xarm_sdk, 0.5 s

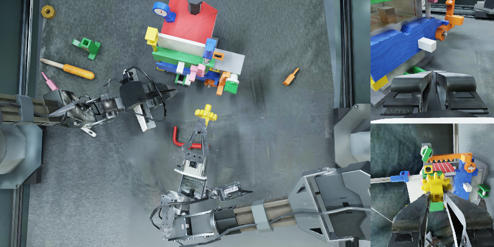R 44 -32 155, 96 -28 -6, -5 4 -100, 15. L 140 35 40, 31 -90 -31, -95 -33 -1, 0. Camera 2 -2 719, 8 1 -100, -1 -100 -1
right.set_servo_cartesian([44.0, -32.0, 154.5, -93.6, 1.4, -106.5])
right.set_gripper_position(213)
left.set_servo_cartesian([140.3, 35.1, 39.6, -178.7, -72.0, -72.2])
left.set_gripper_position(0)

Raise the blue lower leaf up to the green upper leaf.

right.set_servo_cartesian([94.1, -38.8, 158.7, -89.1, 1.2, -104.8])
right.set_gripper_position(0)
left.set_servo_cartesian([142.6, 34.1, 45.0, -179.2, -72.9, -71.5])
